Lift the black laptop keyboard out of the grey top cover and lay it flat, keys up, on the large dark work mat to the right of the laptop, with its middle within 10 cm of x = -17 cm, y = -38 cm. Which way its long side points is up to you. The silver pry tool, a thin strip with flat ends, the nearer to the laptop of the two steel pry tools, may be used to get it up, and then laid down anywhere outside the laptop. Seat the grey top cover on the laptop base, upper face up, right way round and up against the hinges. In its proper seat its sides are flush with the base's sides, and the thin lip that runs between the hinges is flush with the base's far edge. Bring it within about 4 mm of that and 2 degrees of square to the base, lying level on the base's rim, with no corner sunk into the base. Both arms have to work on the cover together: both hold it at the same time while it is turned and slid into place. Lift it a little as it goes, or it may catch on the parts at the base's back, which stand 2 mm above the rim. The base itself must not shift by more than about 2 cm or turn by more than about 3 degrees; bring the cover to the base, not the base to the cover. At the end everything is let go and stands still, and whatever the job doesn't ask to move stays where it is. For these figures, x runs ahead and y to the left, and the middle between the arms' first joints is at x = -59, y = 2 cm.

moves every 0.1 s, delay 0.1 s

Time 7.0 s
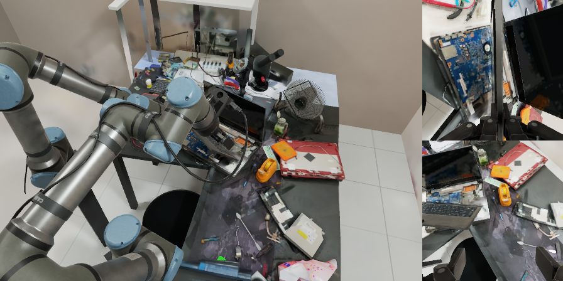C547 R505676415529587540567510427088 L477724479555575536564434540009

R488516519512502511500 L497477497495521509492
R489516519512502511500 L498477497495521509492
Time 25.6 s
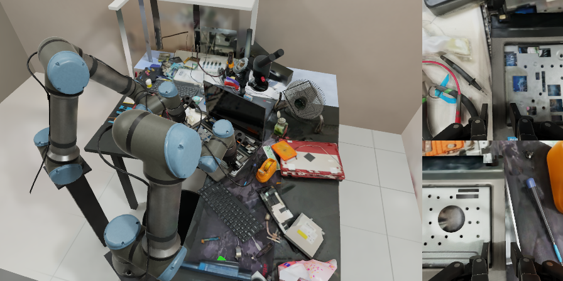C547 R524770457519596518569499428031 L467770516519597517569499427032

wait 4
L500501500
hold
L500502501
R500500500 L500502501
L500503501
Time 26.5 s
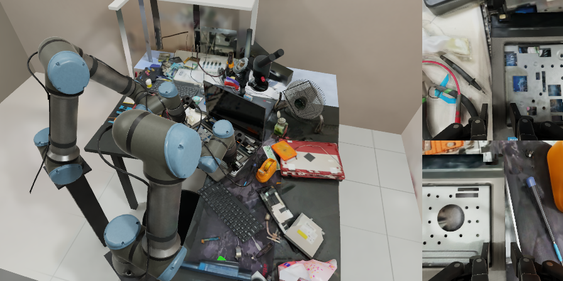C547 R524770457519596518569499428031 L467771516519597517569499427032

hold
R501501500
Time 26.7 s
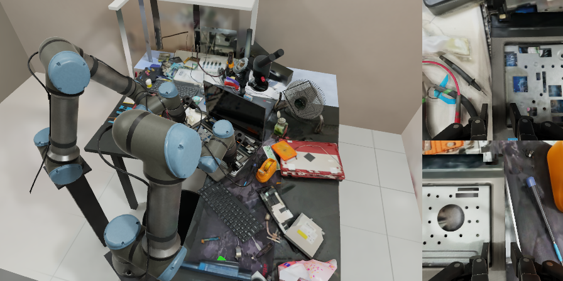C547 R524770457519596518569499428031 L468771516519597517569499427032

R501502500 L500502500
R501502501
R500500500 L500500500
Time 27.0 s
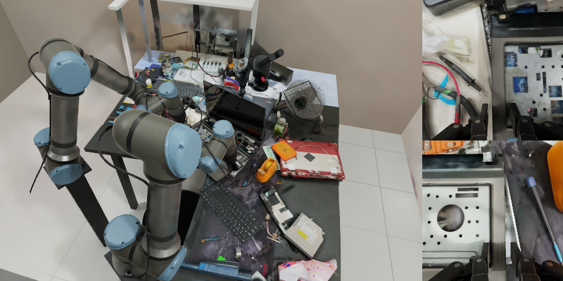C547 R524770457519596518569499428031 L468771516520597517569499427032

R500500500 L500500500
L500499500
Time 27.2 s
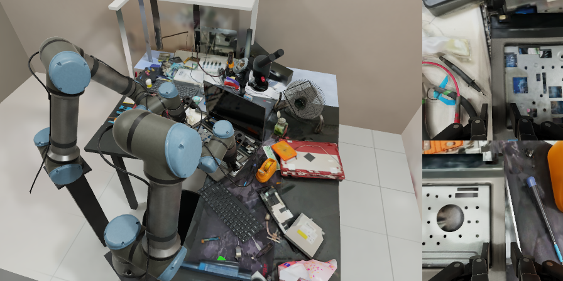C547 R524770457519596518569499428031 L468771516520597517569499427032

L500498500
hold
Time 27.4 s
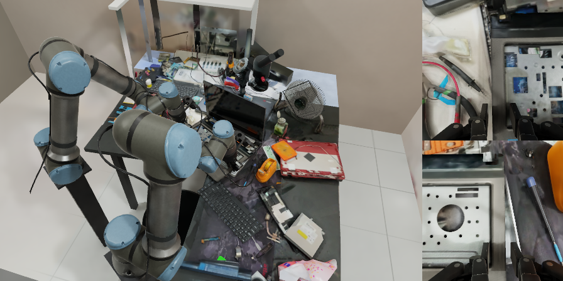C547 R524770457519596518569499428031 L468771516519597517569499427032

hold
hold
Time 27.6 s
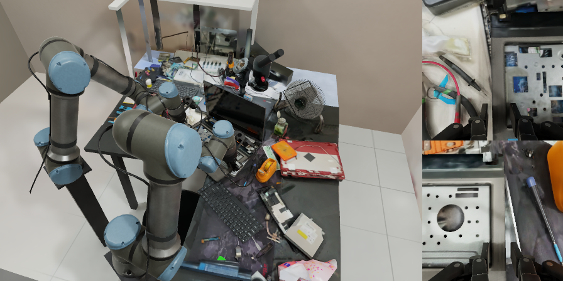C547 R524770457519596518569499428031 L468771516519597517569499427032

hold
hold
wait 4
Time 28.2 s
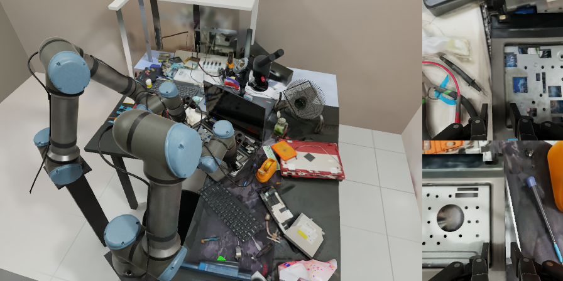C547 R524770457519597518569499428031 L468771516519597517569499427032

hold
L500498500
R500499500500500500470 L500499500500500500469
R500499500500500500470 L500499500500500500469
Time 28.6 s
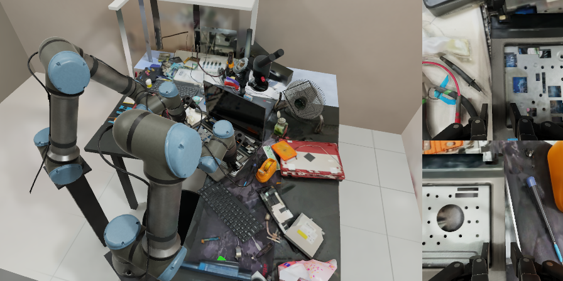C547 R524770457519596518569499428029 L468770516519597517569499427032

R500499500500500500472 L500500500500500500469
R501500500500500500482 L500500500500500500482
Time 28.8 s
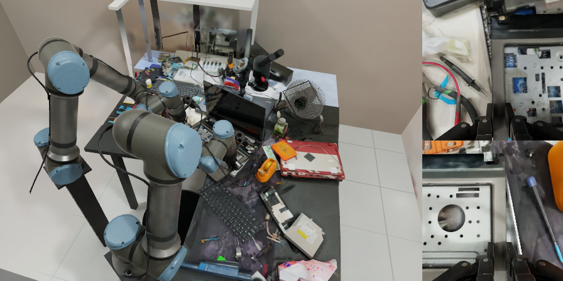C547 R524770457519597518569500428018 L468770516519597517569499427019

R501500500500500500482 L500500500500500500482
R501500500500500500482 L500500500500500500482
R500500499
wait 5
R500498499 L500499500
R500497499 L500497500
R503496501 L501496500500499500490
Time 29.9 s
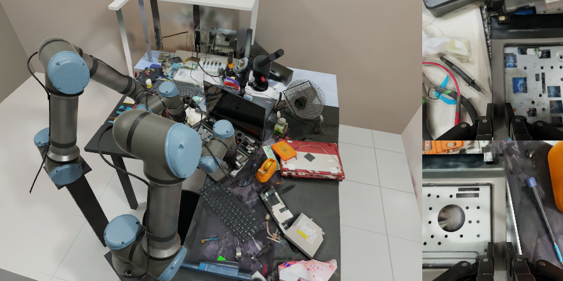C547 R524770457519597518569500428018 L468770516519597517569499427019

R505496503500498500490 L501496501
R508498505 L502497501500497500490
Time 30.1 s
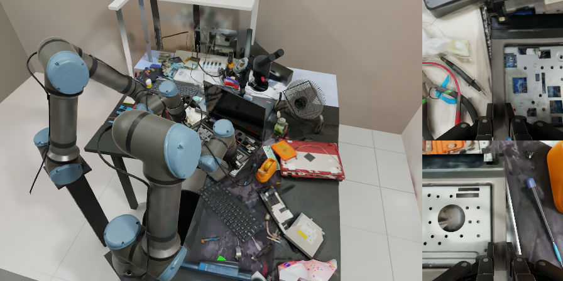C547 R524769457519596518570500428019 L468770516519597517569499428019

R509500506500496500490 L502499500500497500490
R511501507500497500490 L503500500501496500490
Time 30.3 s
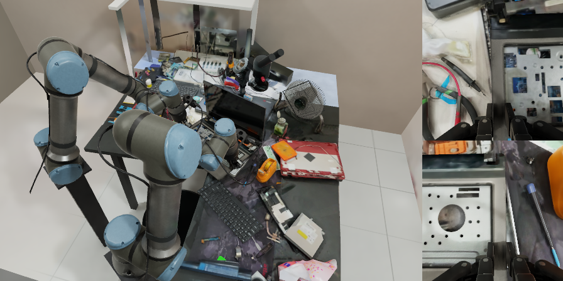C547 R526769459519596519571500430019 L469769516519597518571499429019

R511501507500496500490 L504501500500497500490
R511501507500496500490 L504501501500496500490
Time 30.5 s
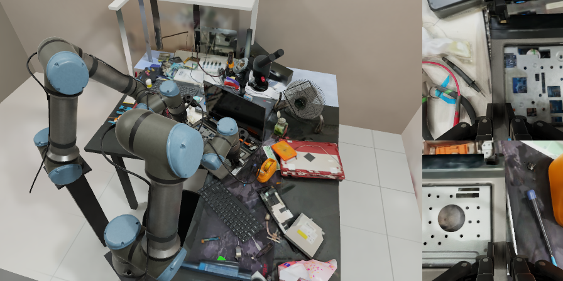C547 R528769460519596519573500431019 L469769516519596518572499430019

R512501508500496500490 L504501501500496500490
R512501508499496500490 L504501501500496500490
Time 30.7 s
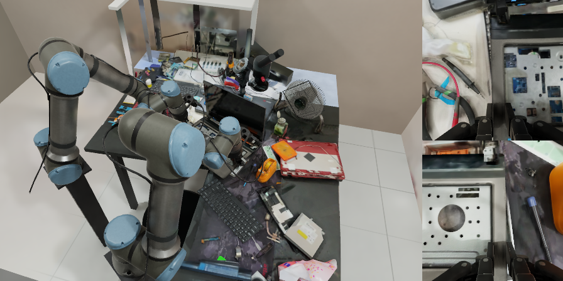C547 R530769462518596520575500434019 L470769516519596519574499433019

R513501509499496500490 L505501501500496500490
R513501509500496500490 L505501501500496500490
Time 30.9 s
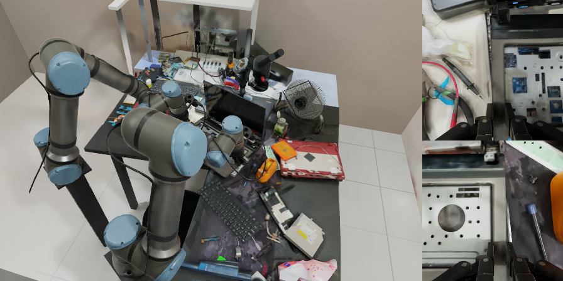C547 R532768464518596520576499435019 L471769517518596519576499435019

R513501509500496500490 L505501501500496500490
R511501509500497500490 L505501502500496501490
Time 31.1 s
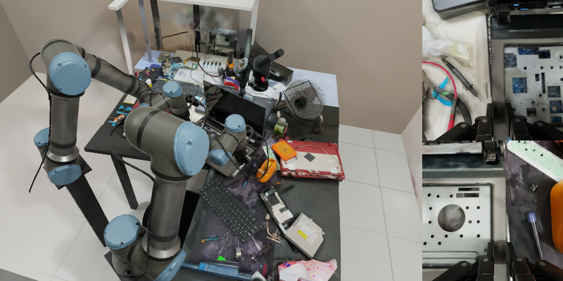C547 R534769465517596520578499437019 L472769517518596520577499436019

R511501509500497500490 L505501502500497501490
R509502508 L505501504
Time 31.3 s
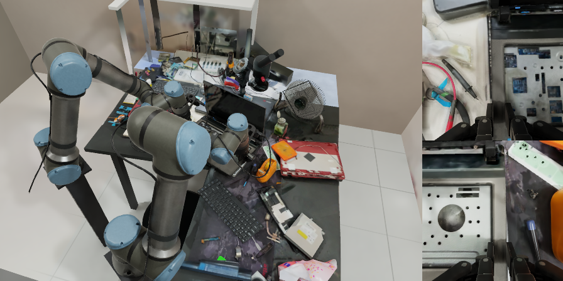C547 R536768467517596521579499439019 L473769517517596520578499438019

R508501508 L505501506500499500490
R507501507 L505501507
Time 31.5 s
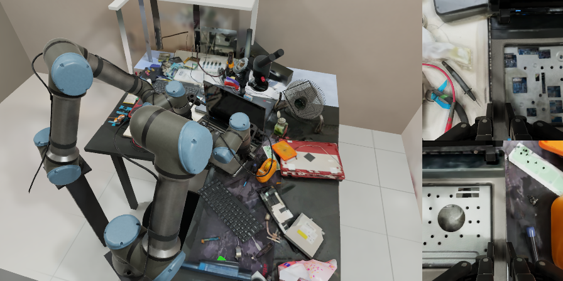C547 R538769469517596521580499439019 L474769518517596521579499439019

R506500507 L505501507
R504502503 L503503504
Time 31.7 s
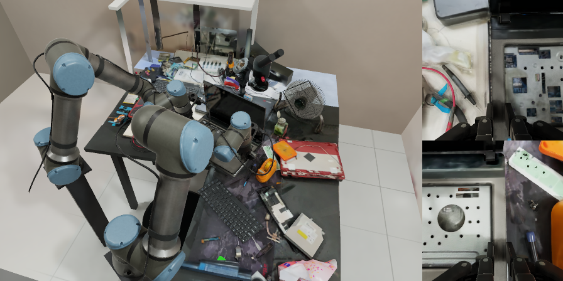C547 R539769470517596521580499439019 L475769520517596521579499439019

R502504501 L501505502
R500505499 L500505500
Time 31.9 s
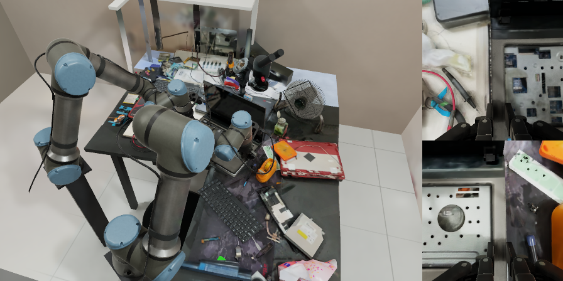C547 R540769471517596521580499439019 L475769520517596521579499439019

R500505499 L499505500
R500503499 L499504499
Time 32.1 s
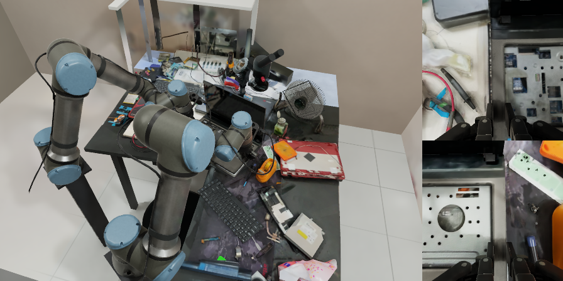C547 R540769471517596521580499439019 L475769520517596521579499439019

R500502499 L499503499
L499502499
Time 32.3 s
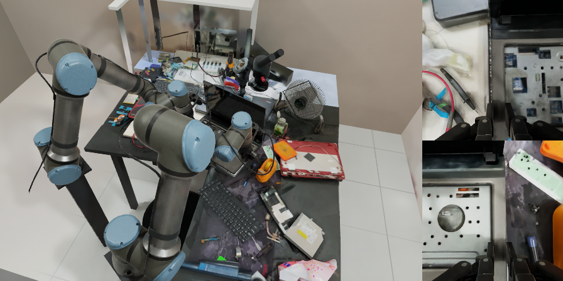C547 R540770471517596521580499439019 L475770520517596521579499439019

L499502499
L499502499
L499502499
L499502499
L499502499
R500502499499499501514 L499502499499500500514
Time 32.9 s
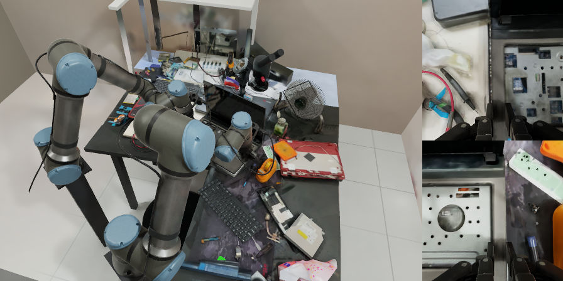C547 R540770471517596521580499439019 L475770520517596521579499439019

R500501499499499501514 L499502499499500500514
R500501499500500500514 L499502499499500500514
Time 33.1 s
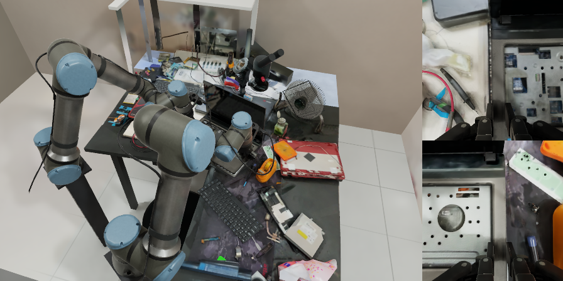C547 R540770470516597521580499440027 L475770520517596520579499439024

R499501500500500500506 L499502499500500500508
L499502499
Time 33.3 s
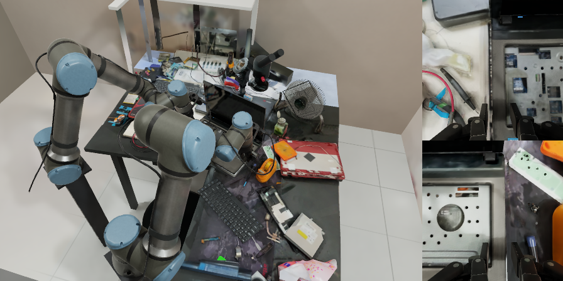C547 R540770470517596521580499439032 L475770520517596520579499439033

hold
hold
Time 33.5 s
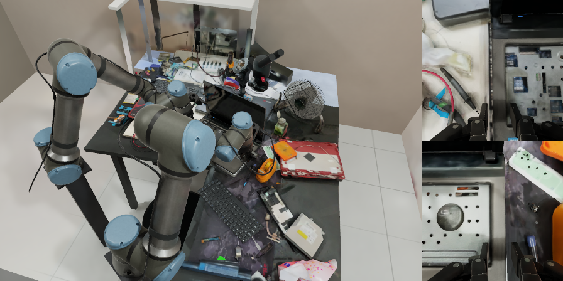C547 R540770470516597520580499440032 L475770520517596520579499439033

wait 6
R499494498 L499493498
R497487497 L497487496
R494476493 L494476493
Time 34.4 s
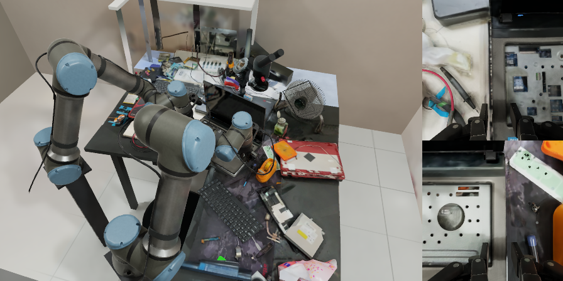C547 R540769470516597521580499440032 L475769520517596520579499439033

R491471490 L492471491
R488464486 L489463488
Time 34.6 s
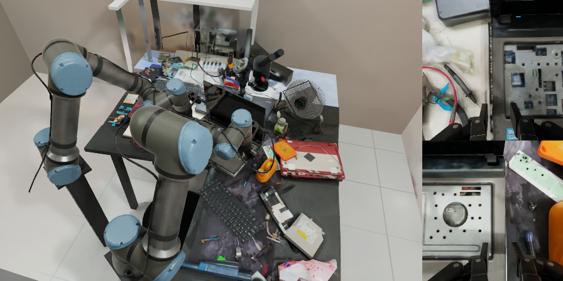C547 R538765469516597521580499440032 L474765518517596520579499439033

R486461484 L486459486
R486458483 L485456485
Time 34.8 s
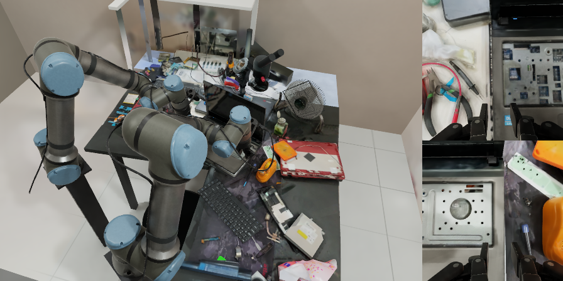C547 R536756466516597521580500440032 L471757515517596520579499439033

R486458483 L485456484
R491473489 L490472490
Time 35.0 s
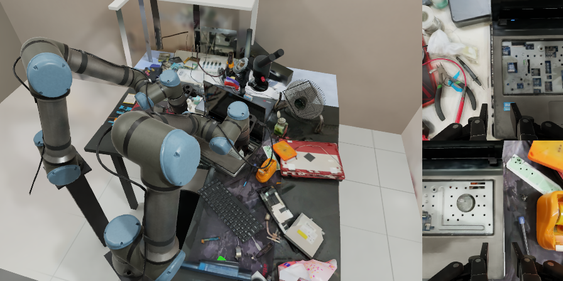C547 R534751464516597521580500440032 L469751513517596520579499439033

R496488494 L495487496
hold
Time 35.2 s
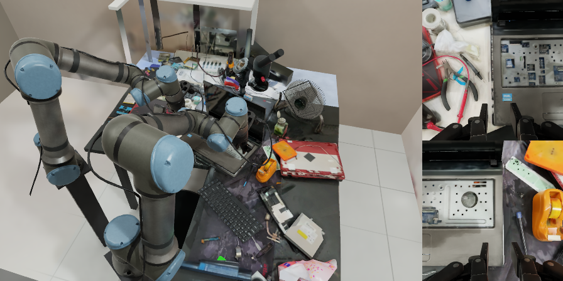C547 R532746462516596521580500440032 L467746511517596520579499439033

hold
hold
